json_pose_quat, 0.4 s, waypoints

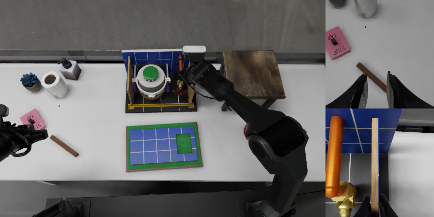R 464 -113 132, 56 0 -83, 1 -100 0, 6. L 210 358 283, 59 8 -80, 12 -99 -1, 20. Camera 3 5 849, 42 -1 -91, -2 -100 0
{"right": {"position": [0.464, -0.113, 0.132], "rotation": [0.001, -0.957, -0.003, -0.290], "gripper": 0.006}, "left": {"position": [0.210, 0.358, 0.283], "rotation": [0.024, -0.948, -0.056, -0.313], "gripper": 0.020}}

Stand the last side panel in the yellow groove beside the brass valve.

{"right": {"position": [0.475, -0.114, 0.123], "rotation": [0.002, -0.964, 0.000, -0.266], "gripper": 0.000}, "left": {"rotation": [0.024, -0.948, -0.057, -0.313], "gripper": 0.021}}
